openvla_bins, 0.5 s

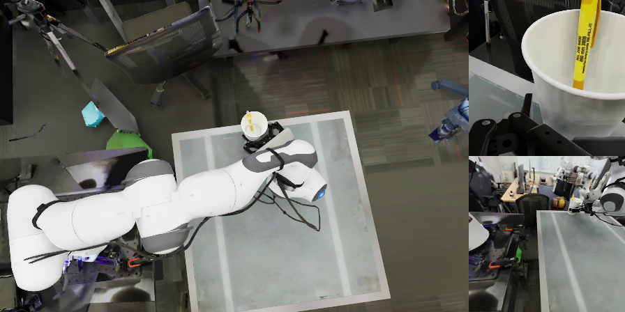R 65 -98 1251, -56 -62 56, 79 -61 11, 86. Camera 1256, 0 -18 -98

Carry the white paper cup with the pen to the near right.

128 128 128 128 127 128 234
